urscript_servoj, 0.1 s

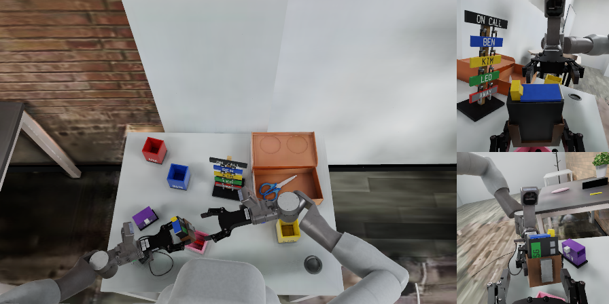R joints 39 49 -65 -105 57 6 51, 278 49 178, -23 97 -13, 95 19 -23, 70. L joints -8 80 66 -112 -62 -41 -32, 271 123 126, 36 -93 2, -91 -35 22, 63. Camera 15 -21 1214, 45 1 -89, 2 -100 0
servoj([0.6774, 0.8630, -1.1299, -1.8315, 0.9940, 0.1007, 0.8848]) # right
rq_move(2) # right
servoj([-0.1322, 1.4013, 1.1546, -1.9569, -1.0905, -0.7208, -0.5593]) # left
rq_move(24) # left

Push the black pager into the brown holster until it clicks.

servoj([0.6632, 0.9916, -1.0958, -1.8631, 1.0152, 0.0551, 0.9340]) # right
rq_move(0) # right
servoj([-0.1072, 1.4289, 1.1517, -2.0304, -0.9607, -0.7423, -0.2141]) # left
rq_move(173) # left
